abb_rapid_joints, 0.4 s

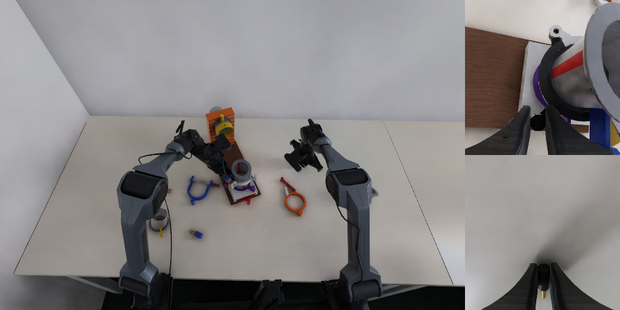R joints 3 135 -107 -8 63 -112, 476 -237 16, 7 -11 -99, 82 58 -1, 10. L joints -18 118 -84 -37 56 65, 390 79 95, 3 -53 -85, -86 -44 24, 12. Camera -117 41 929, 57 2 -82, 3 -100 0
T_ROB_R: MoveAbsJ [3.3,135.5,-107.4,-7.6,63.5,-111.7], vmax, fine, tool0;
T_ROB_R: g_MoveTo 9.8;
T_ROB_L: MoveAbsJ [-18.3,117.6,-83.6,-36.9,56.1,64.7], vmax, fine, tool0;
T_ROB_L: g_MoveTo 11.7;

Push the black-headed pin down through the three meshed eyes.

T_ROB_R: MoveAbsJ [3.4,132.3,-107.8,-11.5,60.9,-102.2], vmax, fine, tool0;
T_ROB_R: g_MoveTo 0.0;
T_ROB_L: g_MoveTo 0.0;
